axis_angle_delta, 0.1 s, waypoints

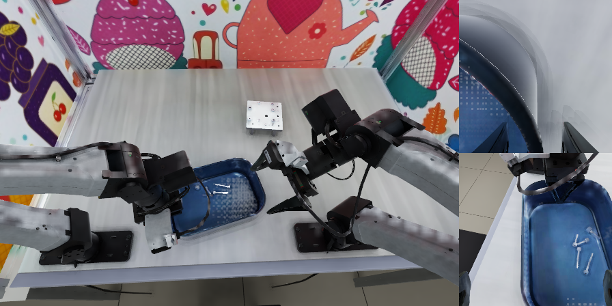R 71 -107 160, -21 80 -56, 97 24 -2, 97. L 69 115 31, 4 -8 -100, -26 96 -9, 38. Camera -123 -12 609, 53 -5 -85, -5 -100 3

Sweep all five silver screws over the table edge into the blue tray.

right position: 0.0 0.0 0.1; rotation: 0.74 -0.54 0.41 0.7; gripper: 9.8
left position: -0.1 0.0 0.6; rotation: 0.44 0.85 -0.29 1.2; gripper: 3.9
